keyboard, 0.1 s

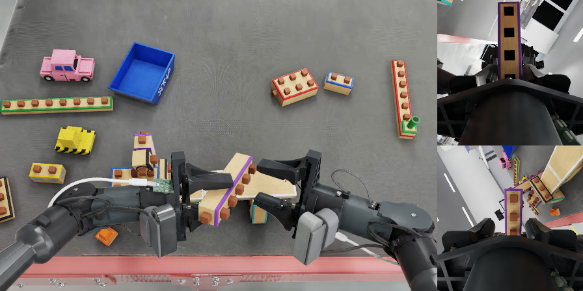R 95 622 257, -87 25 43, 0 86 -51, 44. L 29 616 235, 99 9 15, 1 -87 49, 31. Camera 840, 3 88 47, 100 -3 0

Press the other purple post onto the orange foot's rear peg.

R> d6 r5 w11 k1 e3 j1 z2 L> d1 w3 x31
